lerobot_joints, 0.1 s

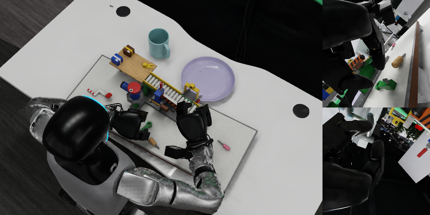R joints -38 -57 73 4 -55 27 -64, 347 -90 192, 86 30 -42, 0 81 58, 21, tips -9 69 131, -7 100 128, -48 45 62. L joints -23 46 -61 -5 93 -6 27, 256 42 80, 69 -11 -71, 16 99 0, 24, tips 6 -73 130, 7 -101 130, -40 -46 63. Camera -286 -384 1383, 42 27 -86, 55 -84 0
{"right_j1.pos": -37.7, "right_j2.pos": -56.7, "right_j3.pos": 72.7, "right_j4.pos": 3.7, "right_j5.pos": -54.8, "right_j6.pos": 26.7, "right_j7.pos": -64.0, "right_grip.pos": 21, "right_thumb_x.pos": -9.1, "right_thumb_y.pos": 69.1, "right_thumb_z.pos": 130.7, "right_index_x.pos": -7.1, "right_index_y.pos": 100.0, "right_index_z.pos": 128.1, "right_middle_x.pos": -47.7, "right_middle_y.pos": 45.3, "right_middle_z.pos": 62.5, "left_j1.pos": -23.4, "left_j2.pos": 46.2, "left_j3.pos": -60.8, "left_j4.pos": -5.3, "left_j5.pos": 93.4, "left_j6.pos": -5.7, "left_j7.pos": 27.1, "left_grip.pos": 24, "left_thumb_x.pos": 5.5, "left_thumb_y.pos": -73.1, "left_thumb_z.pos": 130.4, "left_index_x.pos": 6.5, "left_index_y.pos": -101.2, "left_index_z.pos": 129.7, "left_middle_x.pos": -40.0, "left_middle_y.pos": -46.1, "left_middle_z.pos": 63.0}

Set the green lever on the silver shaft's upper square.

{"right_j1.pos": -37.7, "right_j2.pos": -56.7, "right_j3.pos": 72.7, "right_j4.pos": 3.6, "right_j5.pos": -54.8, "right_j6.pos": 26.7, "right_j7.pos": -64.0, "right_grip.pos": 26, "right_thumb_x.pos": -9.1, "right_thumb_y.pos": 69.2, "right_thumb_z.pos": 130.7, "right_index_x.pos": -6.9, "right_index_y.pos": 99.2, "right_index_z.pos": 127.9, "right_middle_x.pos": -47.7, "right_middle_y.pos": 45.3, "right_middle_z.pos": 62.4, "left_j1.pos": -22.2, "left_j2.pos": 44.9, "left_j3.pos": -62.0, "left_j4.pos": -2.6, "left_j5.pos": 95.9, "left_j6.pos": -3.7, "left_j7.pos": 28.7, "left_grip.pos": 28, "left_thumb_x.pos": 5.5, "left_thumb_y.pos": -72.9, "left_thumb_z.pos": 130.4, "left_index_x.pos": 6.5, "left_index_y.pos": -101.4, "left_index_z.pos": 129.7, "left_middle_x.pos": -40.0, "left_middle_y.pos": -46.1, "left_middle_z.pos": 63.0}
